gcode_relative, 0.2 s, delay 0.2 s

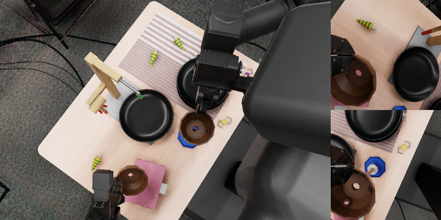R 168 -43 254, -8 18 -98, -37 91 19, 5. L 267 283 164, 22 -37 -90, -86 -50 0, 5. Camera 162 154 1058, 12 -17 -98, -83 -56 0

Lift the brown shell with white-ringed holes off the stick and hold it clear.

T1 G91 G1 X12.3 Y-31.7 Z0.7 A2.0 B1.2 C-9.5 S0.0
T2 G91 G1 X-11.7 Y-28.2 Z27.4 A0.8 B3.9 C5.9 S0.0
